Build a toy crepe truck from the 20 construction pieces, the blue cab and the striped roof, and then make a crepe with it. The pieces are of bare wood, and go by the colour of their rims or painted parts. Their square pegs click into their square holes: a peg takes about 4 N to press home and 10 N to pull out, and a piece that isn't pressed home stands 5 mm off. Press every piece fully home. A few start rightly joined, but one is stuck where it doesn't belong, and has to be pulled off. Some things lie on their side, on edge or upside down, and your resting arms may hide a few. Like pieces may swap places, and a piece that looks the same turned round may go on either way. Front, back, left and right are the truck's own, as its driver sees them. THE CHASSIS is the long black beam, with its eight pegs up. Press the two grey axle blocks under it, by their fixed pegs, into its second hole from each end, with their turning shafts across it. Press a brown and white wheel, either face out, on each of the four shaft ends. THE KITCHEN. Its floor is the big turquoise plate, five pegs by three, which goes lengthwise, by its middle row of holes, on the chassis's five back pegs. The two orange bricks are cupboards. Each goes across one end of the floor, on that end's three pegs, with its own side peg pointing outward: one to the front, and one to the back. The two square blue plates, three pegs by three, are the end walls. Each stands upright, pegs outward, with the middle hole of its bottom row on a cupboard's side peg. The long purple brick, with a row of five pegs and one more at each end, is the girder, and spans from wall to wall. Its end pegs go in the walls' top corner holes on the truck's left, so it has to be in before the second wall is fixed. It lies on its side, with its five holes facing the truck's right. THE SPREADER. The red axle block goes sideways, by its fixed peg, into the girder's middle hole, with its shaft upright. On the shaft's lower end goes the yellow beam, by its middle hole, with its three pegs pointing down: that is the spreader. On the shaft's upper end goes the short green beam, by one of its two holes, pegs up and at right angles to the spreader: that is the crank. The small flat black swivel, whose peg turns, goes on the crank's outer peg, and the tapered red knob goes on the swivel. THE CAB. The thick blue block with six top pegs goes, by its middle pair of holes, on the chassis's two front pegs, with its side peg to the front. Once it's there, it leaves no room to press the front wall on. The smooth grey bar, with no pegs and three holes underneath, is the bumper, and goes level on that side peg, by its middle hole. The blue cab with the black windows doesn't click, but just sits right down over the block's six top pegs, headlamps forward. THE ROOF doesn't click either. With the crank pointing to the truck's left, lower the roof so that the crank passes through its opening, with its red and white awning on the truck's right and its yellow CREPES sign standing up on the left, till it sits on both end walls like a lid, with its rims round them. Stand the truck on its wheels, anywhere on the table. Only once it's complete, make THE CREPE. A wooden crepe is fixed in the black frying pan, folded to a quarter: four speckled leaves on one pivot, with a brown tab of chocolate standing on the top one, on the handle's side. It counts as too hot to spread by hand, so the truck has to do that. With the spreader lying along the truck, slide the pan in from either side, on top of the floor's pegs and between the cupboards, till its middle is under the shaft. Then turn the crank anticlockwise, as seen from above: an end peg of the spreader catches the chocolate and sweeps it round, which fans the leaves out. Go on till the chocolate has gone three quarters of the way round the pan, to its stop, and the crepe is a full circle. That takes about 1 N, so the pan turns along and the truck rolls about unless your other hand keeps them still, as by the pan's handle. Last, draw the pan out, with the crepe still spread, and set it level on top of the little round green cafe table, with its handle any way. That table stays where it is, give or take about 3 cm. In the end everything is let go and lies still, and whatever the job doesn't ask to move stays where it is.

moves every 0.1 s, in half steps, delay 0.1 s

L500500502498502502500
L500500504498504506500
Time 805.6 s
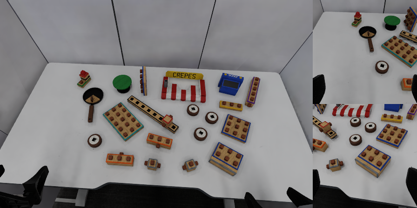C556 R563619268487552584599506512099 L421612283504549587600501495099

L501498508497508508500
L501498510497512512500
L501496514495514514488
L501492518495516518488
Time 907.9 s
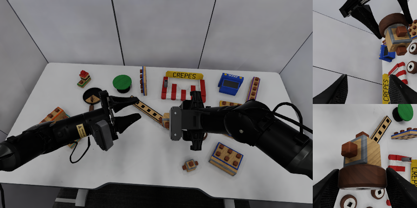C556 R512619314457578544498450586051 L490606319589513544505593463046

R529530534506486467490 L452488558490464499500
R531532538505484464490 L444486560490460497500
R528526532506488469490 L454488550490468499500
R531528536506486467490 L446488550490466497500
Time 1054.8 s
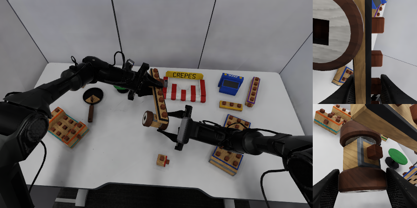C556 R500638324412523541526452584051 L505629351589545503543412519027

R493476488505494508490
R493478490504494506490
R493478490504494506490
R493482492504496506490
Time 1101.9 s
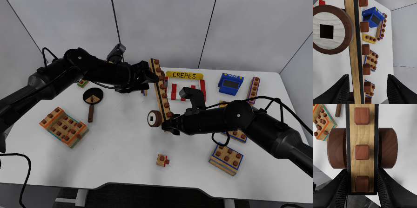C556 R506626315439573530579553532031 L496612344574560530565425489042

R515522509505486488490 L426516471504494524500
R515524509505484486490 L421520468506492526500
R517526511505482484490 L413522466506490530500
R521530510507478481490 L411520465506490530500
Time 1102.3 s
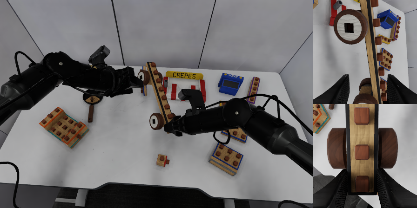C556 R508629315441576527579547539031 L484612340565567536574434488042

R523532510506476479490 L409520467508490531500
R523534510506476479490 L407520467506490532500
R523534510506476479490 L407520467506490532500
R525536510506476479490 L407520467506488530500
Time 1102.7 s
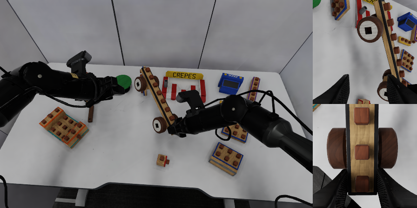C556 R511634316446581522578538550031 L469612335552574543584447489042

R525536510506476479490 L407520467506488530500
R525536510506476477490 L407520467506488530500
R525536510506476477490 L407520467506488532500
R525534510506476479490 L407520467506490532500
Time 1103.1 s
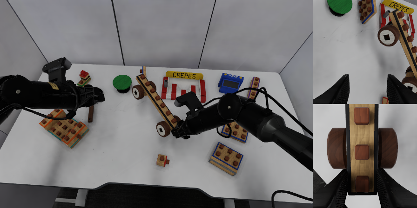C556 R514639317452586518574528562031 L455613330538578550592461492042

R525536510506476479490 L407518469506488530500
R525536510506476479490 L407518469506488530500
R525536510506478477490 L409518467506490530500
R527538510506476477490 L407518467508490531500
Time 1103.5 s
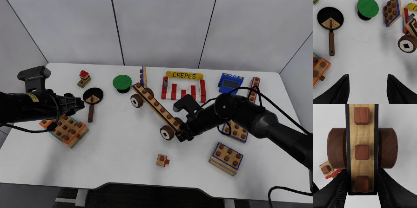C556 R517645318459590516567517572031 L440613325523579557597474497042

R527540512506474475490 L407518469508490531500
R523534508504478480490 L424516476506492526500
R523534510506478479490 L432514477504494524500
R521536508506478479490 L436512479504496524500
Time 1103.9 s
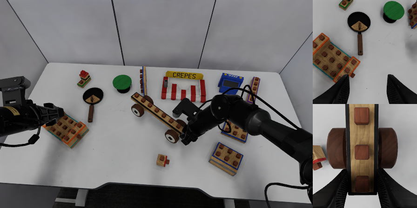C556 R522650319468594514558507581031 L426614320508578562599488502042

R517528509505484484490 L453512484503498520500
R513532511505486488490 L459512483501498518500
R511536511505488490490 L463512485501496516500
R507532510505490492490 L469512488501496512500
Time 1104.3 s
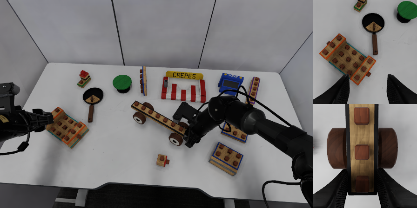C556 R525655320475596513550501587031 L419614317500577564600496505042

R506532506504494494490 L473512490501498512500
R504532502502496494490 L477510492501500510500
R504530502 L479510494501500510500
R502528502 L484508495501500508500
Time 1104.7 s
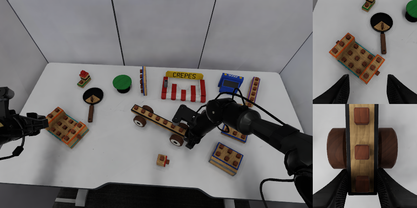C556 R525658320477596514546498589031 L415614315495576564600501506042

R502528502500498498490 L488508499
R502528500 L492508501
R502528500 L494510500
R502522500 L496510500
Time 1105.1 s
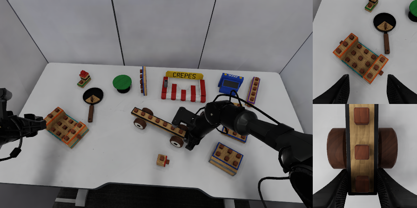C556 R526662321478596514544497590031 L413614315494576565600502507042

R502516500 L496508500
R500512500 L496506500
R500510500 L496504500
R500510498
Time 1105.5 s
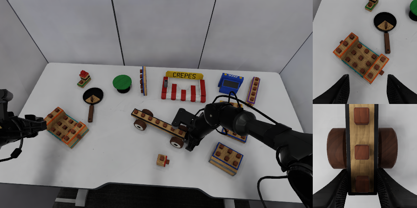C556 R526663321478596514544497590031 L413615315494576565600503506042

R500510498
R500508498
R500504500
hold
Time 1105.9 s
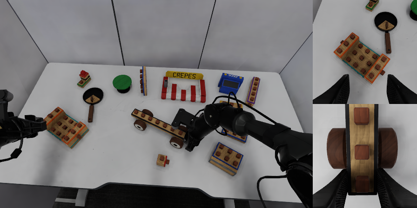C556 R525663321477596514544497590031 L413615315493576565600503506042

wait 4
R502502498500500498517
R500502498500500498517
R502502500500500498515
R502502496
